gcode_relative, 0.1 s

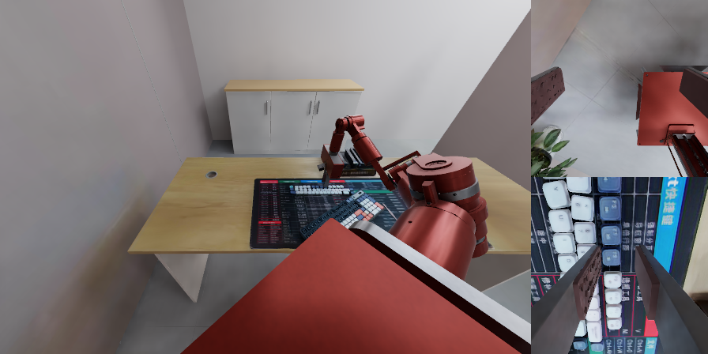R 413 -691 34, 0 -1 -100, 77 -64 1, 26. L 445 412 78, -2 0 -100, 0 -100 0, 94. Base. Head -40 40. Camera 93 -36 631, 59 -49 -64, -65 -76 0

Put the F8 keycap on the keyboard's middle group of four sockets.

T1 G91 G1 X-0.3 Y0.0 Z-0.3 A-0.1 B0.1 C-0.1 S26.5
